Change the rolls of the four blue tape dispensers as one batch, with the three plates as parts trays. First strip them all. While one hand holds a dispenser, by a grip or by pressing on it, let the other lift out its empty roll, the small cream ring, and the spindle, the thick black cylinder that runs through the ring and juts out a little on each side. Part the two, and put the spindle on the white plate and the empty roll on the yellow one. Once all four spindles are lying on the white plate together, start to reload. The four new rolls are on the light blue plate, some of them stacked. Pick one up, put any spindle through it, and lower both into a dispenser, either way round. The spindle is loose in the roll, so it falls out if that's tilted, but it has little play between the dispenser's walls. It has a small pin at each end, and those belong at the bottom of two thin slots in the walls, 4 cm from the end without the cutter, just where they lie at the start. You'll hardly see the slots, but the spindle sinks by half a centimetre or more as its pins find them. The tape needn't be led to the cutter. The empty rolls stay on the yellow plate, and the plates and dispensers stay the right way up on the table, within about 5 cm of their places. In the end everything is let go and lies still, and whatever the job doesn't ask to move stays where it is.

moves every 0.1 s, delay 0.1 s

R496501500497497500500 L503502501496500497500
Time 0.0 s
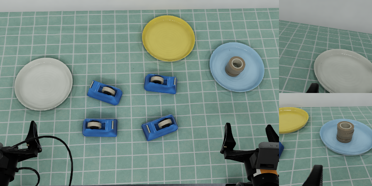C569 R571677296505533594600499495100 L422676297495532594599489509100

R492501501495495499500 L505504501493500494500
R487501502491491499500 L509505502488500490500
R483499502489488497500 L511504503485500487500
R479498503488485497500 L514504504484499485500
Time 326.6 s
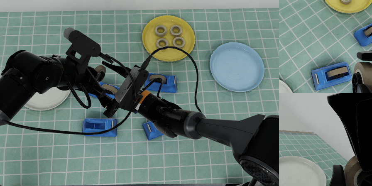C569 R474663325419503558554468578071 L474659324534584542581496441012

R514500491
R523501487499501498500
R530502484498502497500
R537504486496505494500 L500501498500502500490
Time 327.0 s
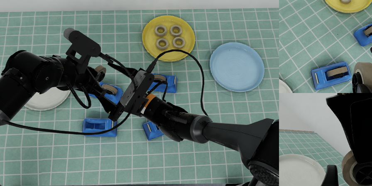C569 R479662321419504558554468578071 L474660324534584542581496441012

R542507490495508491500 L499503497500504500490
R546510493493509488500 L498505495500506501490
R534510496495507491500 L498506495499505501490
R535511497494507492500 L498509493499507502490
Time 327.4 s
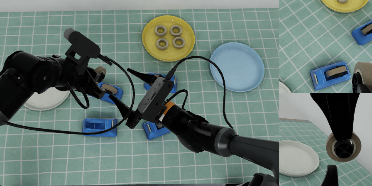C569 R492661318424513564557467575071 L474660323536584540578497437012

R539511498494508492500 L498511491499509502490
R546511497492510491500 L497513489499511502490
R535511498494508493500 L498511491499509502490
R535512498493508494500 L498511490499509502490
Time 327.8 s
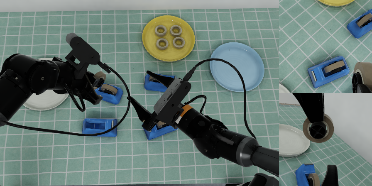C569 R503662317431522569562467572071 L473663321539585536571498430012

R540511498493509494500 L497512489498510502490
R546511497492510493500 L496514487498512502490
R534511497493508495500 L497511490498509502490
R534512498492509496500 L498511490499510502490
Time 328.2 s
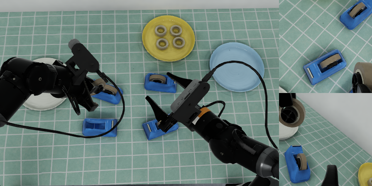C569 R515663317439529574567468567071 L472666318541586530563498422012

R539511498492510496500 L497511489499510502490
R546511498491512496500 L497514487499512502490
R534511497493509497500 L498511489498509502490
R533512497492510498500 L497512489498510502490
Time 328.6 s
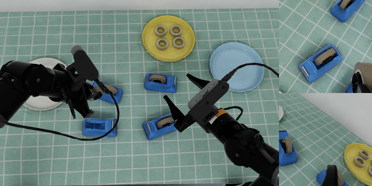C569 R527664317449536578573471561071 L472669315543587525553499415012

R538511497492512499500 L497514488498511503490
R541511497491513499500 L496516487498513503490
R543512496490514500500 L496517485498514503490
R544512496490516500500 L496519484498515503490
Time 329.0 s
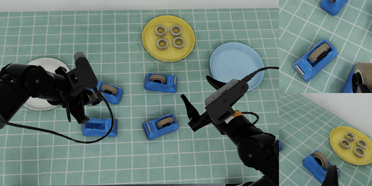C569 R540665317461541582582475552071 L471672312543588520542499409012

R537511496491513500500 L497518486498513503490
R538511497490514502500 L497519486498514503490
R541511497490516503500 L496521485498515504490
R531508497492513503500 L496519487497513503490
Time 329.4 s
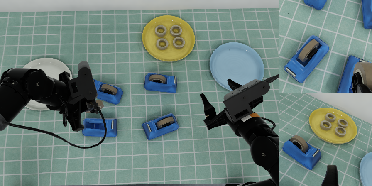C569 R553668317476549584590480538071 L470676308544589514528501404012

R531505498492513504500 L497520487497514504490
R536505499491516505500 L497523486498516504490
R528504499493512503500 L498519488498512503490
R525504499494511505500 L498520490498513503490
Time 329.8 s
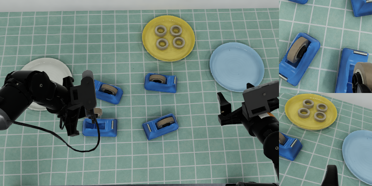C569 R564668317488554583596487523071 L468681305542590507512502401012

R525504499494511505500 L499519492498512503490
R526503500494511506500 L499520493499512503490
R517504500494507504500 L499516494499509502490
R514505500495506504500 L500514496499505501490
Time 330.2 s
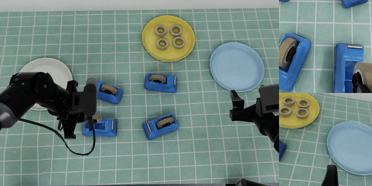C569 R572668317494557582599492512071 L468685303541591502501501400012

R513505499495506505500 L501513498
R514505499495506505500 L501512498
R511505500496505505500 L500512498
R509505500496504504500 L500511498
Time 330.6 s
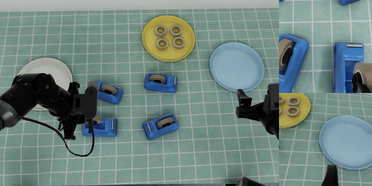C569 R576669317498560580600496506071 L468688304541591501499502400012

R509504500497503504500 L500511498
R509504500497503504500 L500510498
R509504500497503504500 L500510498
R506504500497502503500 L500509498
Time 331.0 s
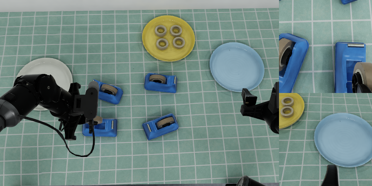C569 R579669317499561579600499502071 L468689304541591501499502400012

R503503499498501502500 L500508497
R500503499 L499507497
R500503499 L499506497
R500503499 L499506497
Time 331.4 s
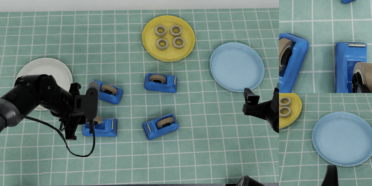C569 R580669317499562579600500501071 L468689304541591501499502400012

R500503499 L499506497
R500503500 L500505498
R500502500 L500503499
hold
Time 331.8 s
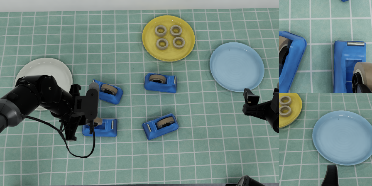C569 R580669317499563578600500501071 L468691303540592500499501400012

hold
hold
L499504500
L498507501
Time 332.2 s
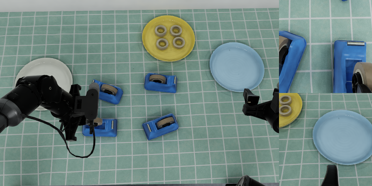C569 R580670317499563578600501501071 L468691303540592500499500400012

L498509502
L498507502
L498507502
L498507502
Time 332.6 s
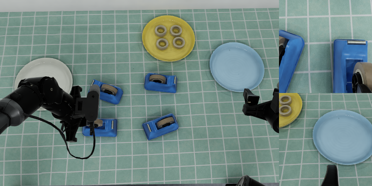C569 R580670317499563578600501501071 L468694303540592499498500400012

L498508502
L498505502
L498502502
L499500502
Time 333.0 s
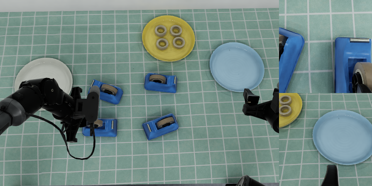C569 R580670317499563578600501501071 L468696304540591500498501400012

hold
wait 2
L498501501
L498501500
L499506499
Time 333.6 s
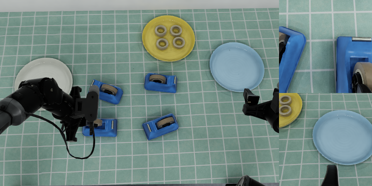C569 R580670317499563578600501501071 L467696304540591500498501400012

L499510499
L499509500
L500508501
L501507500
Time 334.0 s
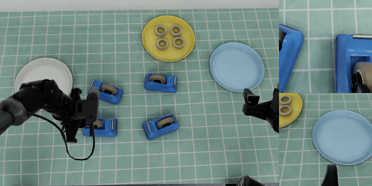C569 R580670317499563578600501501071 L467699304540591500499501400012

L501508499
L501509499
L501509500
L500507500
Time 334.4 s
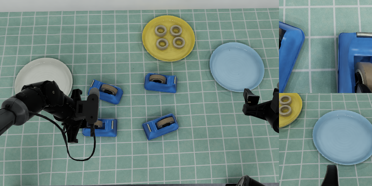C569 R580670317499563578600501501071 L467701304540591500499501400012

L500504499
hold
hold
hold
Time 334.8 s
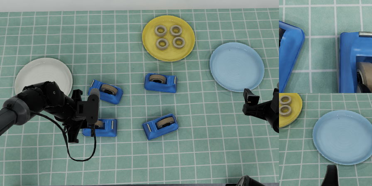C569 R580670317499563578600501501071 L467702304541591501499501400012

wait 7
L500501499499501500514
L500500499499501500513
L495490499499501500509
L492478501
L489470503502494500500
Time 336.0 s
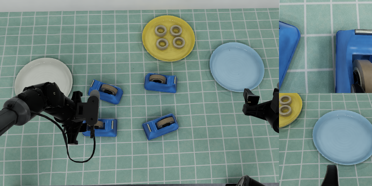C569 R580670317499563578600501501071 L466701302540592498497499400023

L489465508504486500500
L488467513506480500500
L486470515506477500500
L484473516505476500500
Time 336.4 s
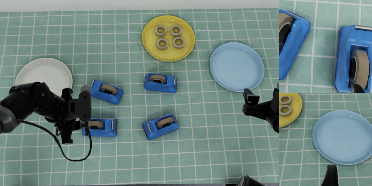C569 R580670317499563578600501501071 L462693304539592509515503401023

L483476516504476500500
L483478515504476499519
L482478515504476499519
L482478516504475498536
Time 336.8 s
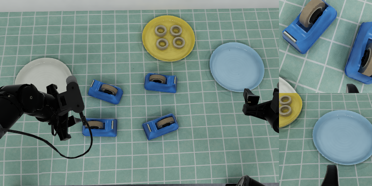C569 R580670317499563578600501501071 L457687307535592520539505408041

L481479516504475498528
L481479517504475498514
L481478517505475498500
L481477517505475497500
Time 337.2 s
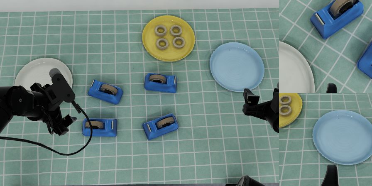C569 R580670317499563578600501501071 L450683310528591530565505424069

L481476518506476496500
L482475519507476496500
L482474520507476496500
L482473520507475495500
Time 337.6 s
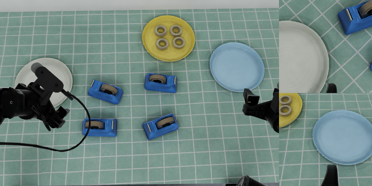C569 R580670317499563578600501501071 L445679313522590538580505441069

L481472519507475495500
L482473518508477495500
L484474517508480495500
L487475515508483496500
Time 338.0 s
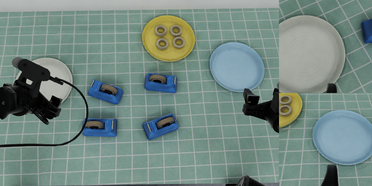C569 R580670317499563578600501501071 L440675316516588545593503462069

L490476513508486496500
L492477512508489497500
L493477511507490497500
L494477511507491497500
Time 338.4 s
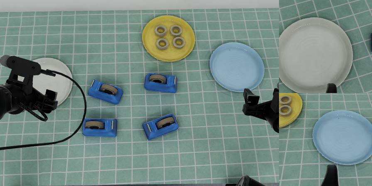C569 R580670317499563578600501501071 L438672318513586549597501474069

L494477510507491497500
L494479509507492497500
L495482508506494498500
L496484508506496499500
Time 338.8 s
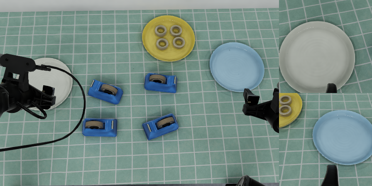C569 R580670317499563578600501501071 L437669319511585552598499481069

L497485508506498500500
L498485508506498500500
L498485507506498500500
L497485507505498499500
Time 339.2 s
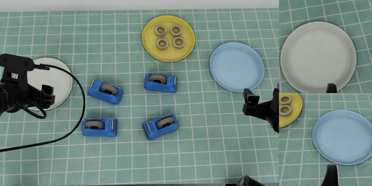C569 R580670317499563578600501501071 L436668320510584554599499483069

L499488506504499499500
L500493504
L501497501
hold
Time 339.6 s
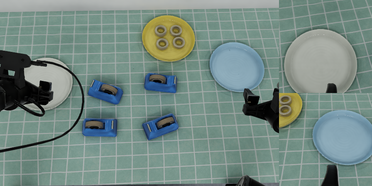C569 R580670317499563578600501501071 L436666321510582556599499484069

hold
hold
hold
hold
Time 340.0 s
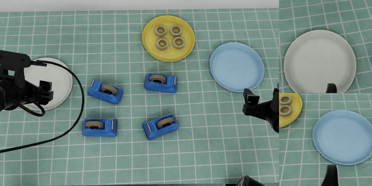C569 R580670317499563578600501501071 L436666321510582556599499484069

hold
hold
hold
hold
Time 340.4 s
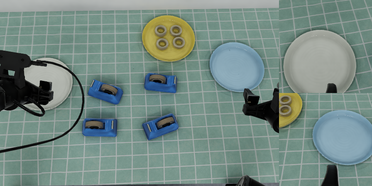C569 R580670317499563578600501501071 L436666321510582556599499483069

hold
hold
hold
hold
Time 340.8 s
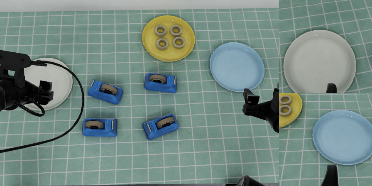C569 R580670317499563578600501501071 L436666321510582556599499483069

hold
hold
hold
hold
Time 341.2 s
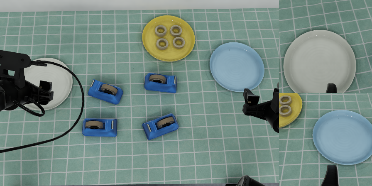C569 R580670317499563578600501501071 L436666321510582556599499483069

done
